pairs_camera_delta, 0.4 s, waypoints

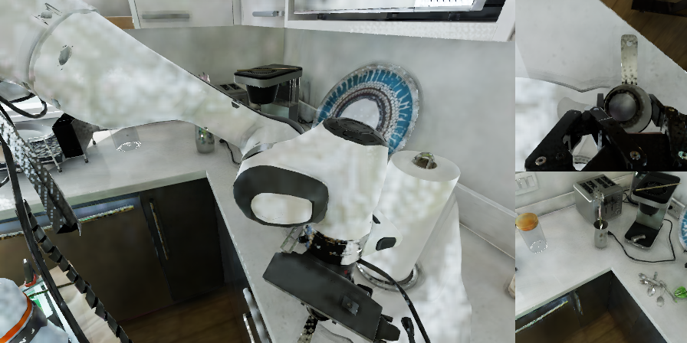R 114 246 455, 2 85 52, -83 -28 49, 55. Camera 527, -1 -85 -53

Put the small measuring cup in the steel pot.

position x=+26 y=-121 z=+27 rotation rx=+1.6 ry=+24.7 rz=+13.4 grip=-40
